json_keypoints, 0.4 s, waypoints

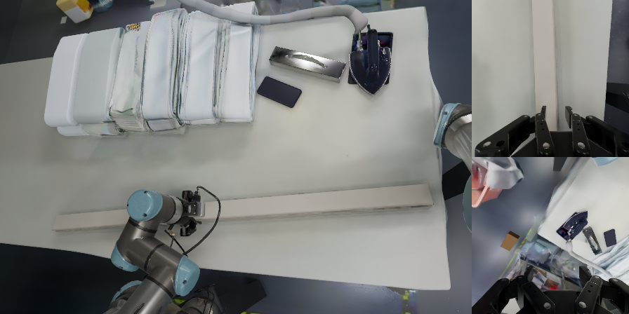R 380 -573 436, 49 2 -87, -3 100 0, 87. L 286 345 114, 0 0 -100, -88 47 0, 40. Camera 0 5 1058, 38 13 -92, -45 -84 -31
{"right": {"points": [320.3, -574.6, 539.9, 381.3, -626.5, 435.6, 377.9, -519.1, 435.5]}, "left": {"points": [286.6, 345.5, 233.6, 259.9, 359.6, 113.6, 313.0, 331.1, 113.6]}}

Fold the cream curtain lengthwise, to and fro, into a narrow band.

{"left": {"points": [286.6, 345.5, 263.8, 260.1, 359.5, 143.8, 312.8, 331.3, 143.8]}}
